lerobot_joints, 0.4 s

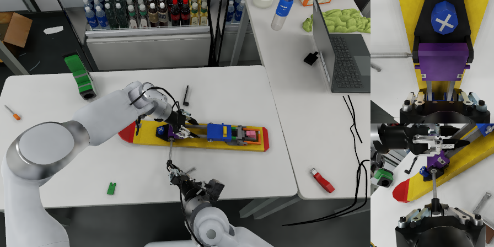R joints -56 70 -22 113 77 -1 49, 452 83 48, 74 44 -50, -7 -70 -71, 17. L joints 150 73 -77 -56 102 7 -52, 581 -22 48, -6 -71 -71, 100 -9 0, 48. Camera 168 37 896, 47 -1 -88, -3 -100 0
{"right_j1.pos": -55.6, "right_j2.pos": 69.6, "right_j3.pos": -21.6, "right_j4.pos": 112.9, "right_j5.pos": 77.2, "right_j6.pos": -0.9, "right_j7.pos": 48.9, "right_grip.pos": 18, "left_j1.pos": 150.0, "left_j2.pos": 72.8, "left_j3.pos": -76.7, "left_j4.pos": -56.1, "left_j5.pos": 101.7, "left_j6.pos": 6.8, "left_j7.pos": -51.6, "left_grip.pos": 53}

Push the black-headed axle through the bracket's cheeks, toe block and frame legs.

{"right_j1.pos": -54.4, "right_j2.pos": 70.0, "right_j3.pos": -20.8, "right_j4.pos": 111.6, "right_j5.pos": 78.2, "right_j6.pos": -1.6, "right_j7.pos": 48.4, "right_grip.pos": 0, "left_j1.pos": 150.0, "left_j2.pos": 72.8, "left_j3.pos": -76.7, "left_j4.pos": -56.1, "left_j5.pos": 101.7, "left_j6.pos": 6.8, "left_j7.pos": -51.6, "left_grip.pos": 37}
